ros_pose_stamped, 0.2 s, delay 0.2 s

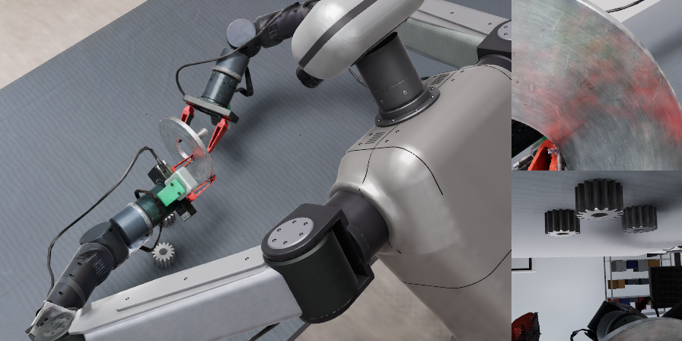R 474 9 110, -23 84 -50, -97 -24 4, 59. L 385 75 155, -1 -100 0, -86 1 -51, 44. Camera -291 652 1247, 43 -46 -78, -73 -68 0
right_pose: {position: {x: 0.4744, y: 0.0092, z: 0.1099}, orientation: {x: -0.676, y: 0.541, z: 0.406, w: 0.294}}
right_gripper: {position: 0.0589}
left_pose: {position: {x: 0.3849, y: 0.0750, z: 0.1548}, orientation: {x: 0.349, y: -0.616, z: 0.610, w: 0.355}}
left_gripper: {position: 0.0440}

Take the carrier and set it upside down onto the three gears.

right_pose: {position: {x: 0.4759, y: 0.0112, z: 0.1060}, orientation: {x: -0.691, y: 0.533, z: 0.396, w: 0.285}}
right_gripper: {position: 0.0603}
left_pose: {position: {x: 0.3849, y: 0.0749, z: 0.1549}, orientation: {x: 0.349, y: -0.616, z: 0.610, w: 0.355}}
left_gripper: {position: 0.0000}
